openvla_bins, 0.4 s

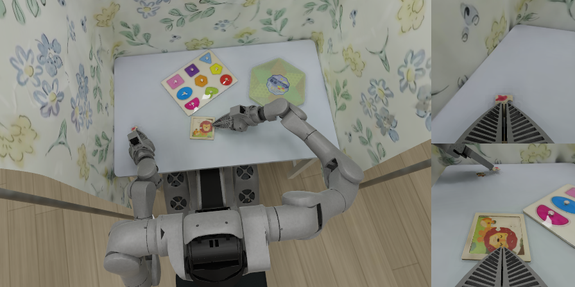R -2 -83 1336, -78 15 60, 3 -96 28, 0. L -354 -46 1318, -36 -48 80, 89 -45 13, 3. Camera 1272, -1 -29 -96

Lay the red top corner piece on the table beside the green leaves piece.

128 128 128 128 128 128 0 128 130 134 128 128 128 0
